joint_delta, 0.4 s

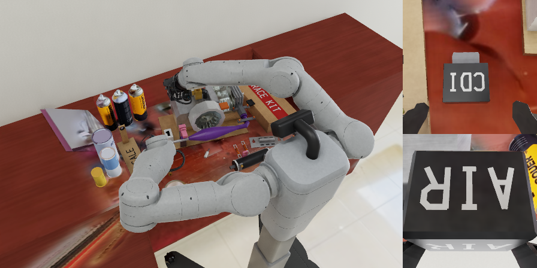R joints -141 113 121 -55 25 -11 42, 627 115 243, 69 1 -73, 15 98 15, 66. L joints 138 16 -115 -115 -117 28 28, 445 304 53, 50 -7 -87, -14 -99 0, 70. Camera -363 525 1178, 57 -31 -76, -48 -88 0

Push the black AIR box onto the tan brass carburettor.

R447513527519403556540459 L500500500500500500500501
